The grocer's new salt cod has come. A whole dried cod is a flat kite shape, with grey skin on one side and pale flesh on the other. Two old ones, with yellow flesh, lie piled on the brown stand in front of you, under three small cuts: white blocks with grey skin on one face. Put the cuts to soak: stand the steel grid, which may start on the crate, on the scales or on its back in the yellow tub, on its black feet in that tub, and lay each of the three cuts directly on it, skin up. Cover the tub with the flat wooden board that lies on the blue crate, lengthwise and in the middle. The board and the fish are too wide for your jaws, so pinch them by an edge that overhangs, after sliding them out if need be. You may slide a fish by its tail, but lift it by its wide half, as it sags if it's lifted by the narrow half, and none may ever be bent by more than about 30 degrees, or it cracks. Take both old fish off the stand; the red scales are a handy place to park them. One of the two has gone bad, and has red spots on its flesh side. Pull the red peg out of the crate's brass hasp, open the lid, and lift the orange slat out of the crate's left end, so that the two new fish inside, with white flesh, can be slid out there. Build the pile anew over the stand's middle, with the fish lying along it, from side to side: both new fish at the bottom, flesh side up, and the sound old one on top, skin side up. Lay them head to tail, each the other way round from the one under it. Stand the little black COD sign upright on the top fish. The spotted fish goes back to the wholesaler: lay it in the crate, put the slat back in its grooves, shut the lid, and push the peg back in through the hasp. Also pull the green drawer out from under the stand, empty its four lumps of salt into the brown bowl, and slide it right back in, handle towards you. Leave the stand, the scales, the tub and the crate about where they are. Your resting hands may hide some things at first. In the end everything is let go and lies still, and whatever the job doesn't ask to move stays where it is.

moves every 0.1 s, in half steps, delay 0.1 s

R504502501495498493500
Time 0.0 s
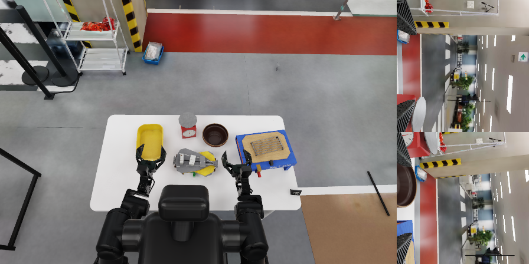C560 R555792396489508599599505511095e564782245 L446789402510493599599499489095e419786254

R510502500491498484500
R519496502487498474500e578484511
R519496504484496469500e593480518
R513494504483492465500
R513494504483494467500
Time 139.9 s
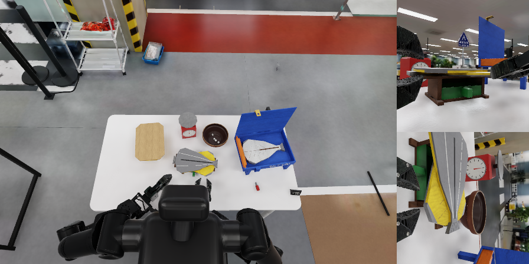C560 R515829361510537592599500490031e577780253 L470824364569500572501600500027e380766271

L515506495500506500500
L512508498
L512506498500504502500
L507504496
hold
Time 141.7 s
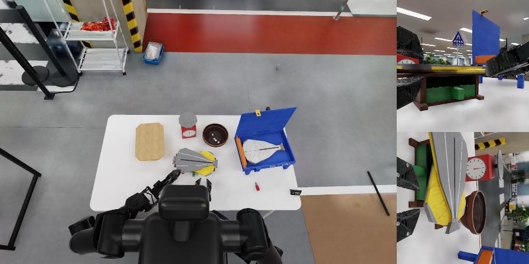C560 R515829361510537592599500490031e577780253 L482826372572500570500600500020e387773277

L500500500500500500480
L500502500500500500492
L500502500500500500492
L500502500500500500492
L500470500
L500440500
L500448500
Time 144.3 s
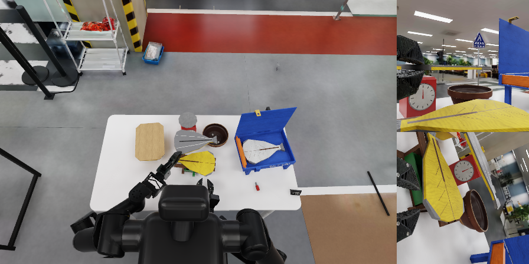C560 R517828360498532595594533491031e580778249 L483804395557500582500600499009e390775282

R505504497503500514500 L501480545500496500492
R505502497504500520500 L496486560500494500492
R507504496504502522500 L495478576502492500492
R505504497502502512500 L498486549
R504504497503500514500 L496492550
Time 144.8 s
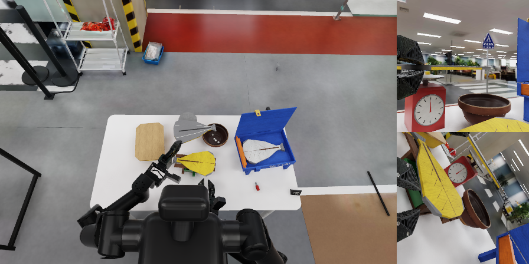C560 R518828360495528596588546491031e580778248 L482799408553500585501600500009e395777289

R504500497504500522500 L492500563500498500492
R507504496502502522500 L487496578
R504504497500500512500 L492496551
R501502496503500516500 L492504551500496502492e526504527
R503500495503500526500e493498485 L494516560e536506536
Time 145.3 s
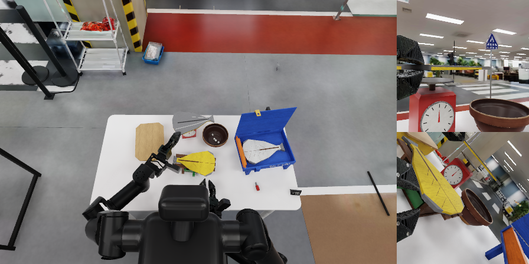C560 R519827360490523597579561493031e579777246 L481800422551500586501600499009e400777297

R503506493500500522500 L493512556
R507500496503500526500 L492518532
R507498496505498534500 L498530511
R509502494501496535500 L502526500500500500518
R507502493501496535500 L502510500500500500518
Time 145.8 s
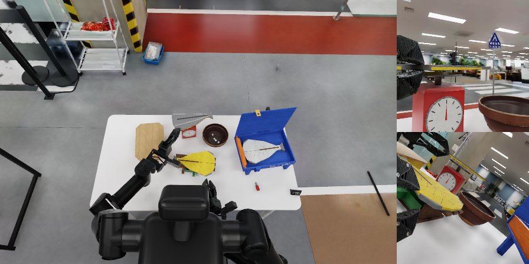C560 R521828359483518597558581496031e580776245 L479805429550500586501600500010e404778300

R505498495502496532500 L487502474500500500515
R505500495500496529500 L472504451500500502506
R505500497500496522500 L471508449
R504498499501496516500 L482492461
R502500498499496515500 L486478472
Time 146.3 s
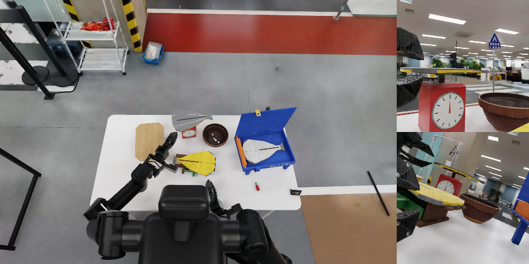C560 R522828358476512596537593498031e583774245 L475804420550499586501600501025e399777295

R504498499500498512500 L487476478
R502498500500498510500 L491482484
R502500498500498508500 L493488485
R502500498501498506500 L494492489
R500502500499498506500 L494494489
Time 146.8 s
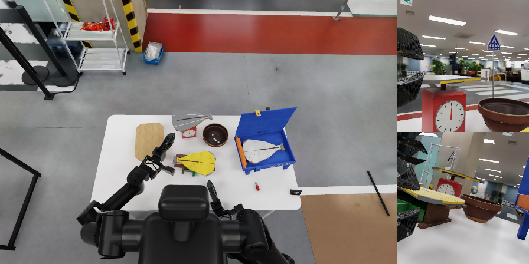C560 R523827358473509596529596499031e585773245 L473798417550499586501600501025e394776291

R500502500 L496496493
R504498499502498518500e501496494 L499500496
R505498497502496532500e505494495 L500504498
R511502496499496535500 L498506498
R509500496499494535500 L498506498
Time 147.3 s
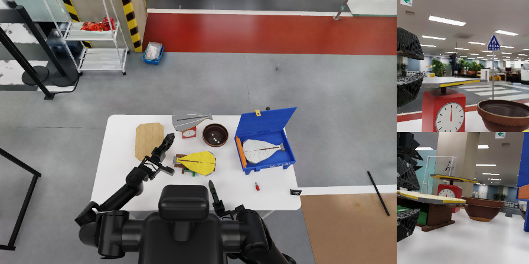C560 R524827357469503595508600499031e586773244 L472797416550499586501600501025e393775290

R508502498500496518500 L500504500
R504502501
hold
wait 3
R496500513
R495500525
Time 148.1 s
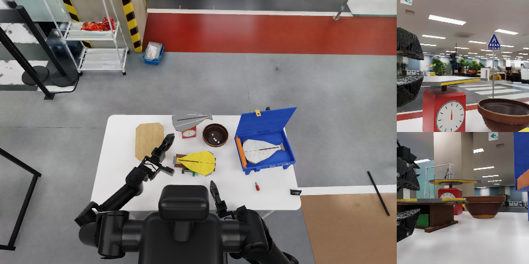C560 R525827357467501595500600499031e587772246 L472798416550500586500600500025e393775290

R491500536
R488500541
R486498542
R485500540
R489500525
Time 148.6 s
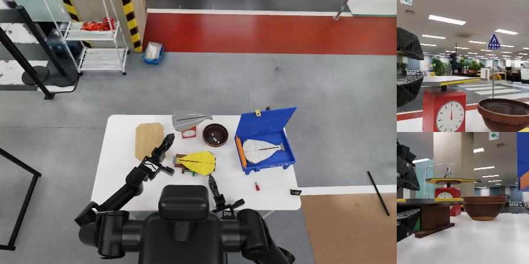C560 R522827367468501595501600499031e585775250 L472798416550499586500600500025e393775290

R493500514
R495502503500500502469
R494502501500500502469
R496502499500500500478
R496500499500500500492
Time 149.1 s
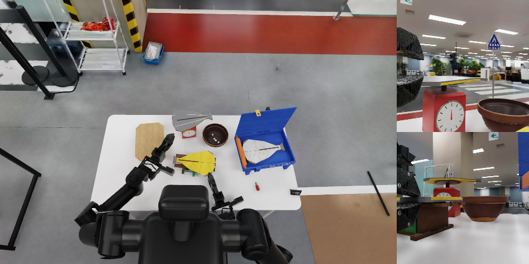C560 R522827369468500595501600500009e584777252 L472798416550499586500600500025e393775290

R496500499500500500492
R496500499500500502492
R498468500
R498438500
R502450500
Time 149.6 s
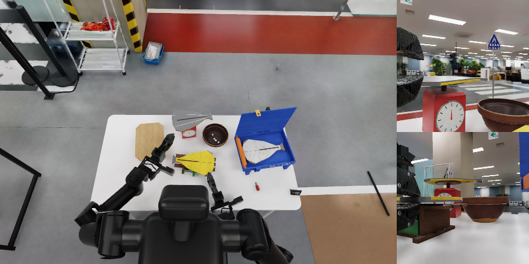C560 R521824369468501595500600499009e585776251 L472798416550499586500600500025e393775290

R504482499
R504502499
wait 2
R498484521 L480490500
R492468542 L461478500
R487450560 L449468500
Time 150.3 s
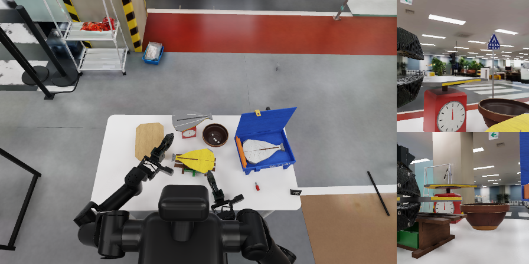C560 R520818372468501595500600498009e587775252 L468796416550500586500600500025e390773289

R486448562 L451466500
R486448562 L451466500
R486448562502502500492 L449466500
R484448562e477518529 L451466498
R481448561 L449466498
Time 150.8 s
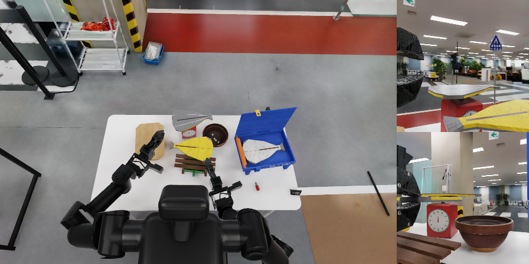C560 R517807387468502595501600498009e585778260 L456788416550500587500600500025e382767287

R482452565 L471478498
R481456567502502502492 L492490500
R481460567 L504498497
R479470567502504502492
R475478570
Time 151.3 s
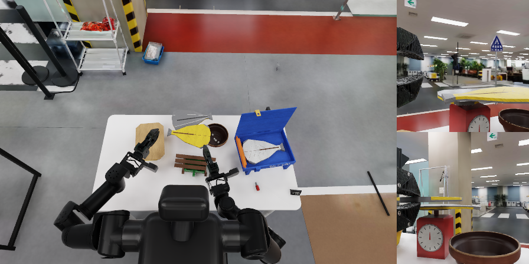C560 R514798403470501595501600499009e578782270 L452785416550500587500600500025e379763286

R471484571
R471488571502502502492
R469494571502504500492e446512558
R467498570500504500492
R469508569
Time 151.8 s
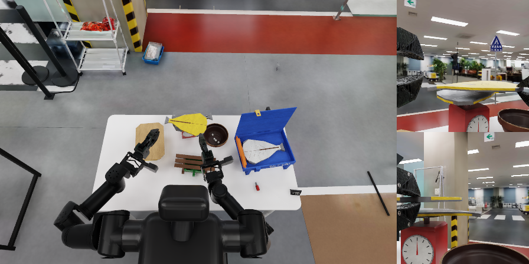C560 R507798420473501596501600499009e568785284 L452785416550500586500600500025e379763286

R470518567500504502492
R478516545
R483518518e491494528
R493526504e504494520
R494522499502498498518
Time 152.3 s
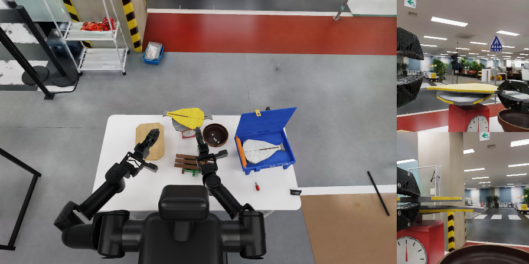C560 R504802429475500597499600499009e561785293 L452785416550500586500600500025e379763286

R498506500502500498518
R498500500500500498515
R496504499498498500507
R496502499
hold
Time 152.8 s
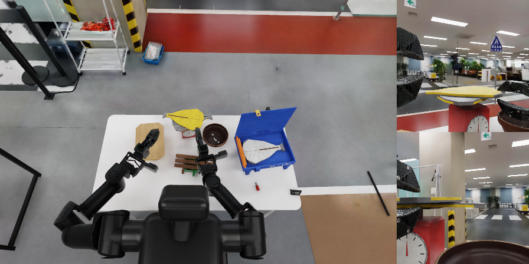C560 R504803429475500597500600500025e562785293 L452785416550500586500600500025e379763286

hold
hold
R506502470
R512502447
R515508442
R510494457
